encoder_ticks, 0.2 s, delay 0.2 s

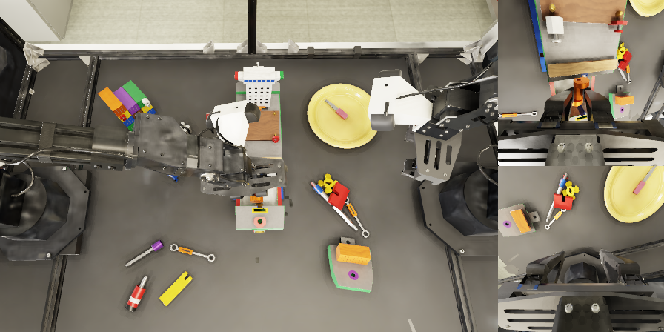R joints -17 -26 38 -1 79 -1, 66 -271 184, 0 1 -100, 96 -29 -1, 63. L joints 2 15 10 1 46 -89, 23 -7 108, 3 -33 -94, 0 -94 33, 13. Camera -119 9 684, 32 0 -95, -1 -100 -1
1854,1751,2483,2041,2948,2040,63,2069,2220,2161,2064,2572,1040,13

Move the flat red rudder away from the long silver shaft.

1854,1751,2483,2041,2948,2040,63,2065,2226,2164,2083,2560,1021,0
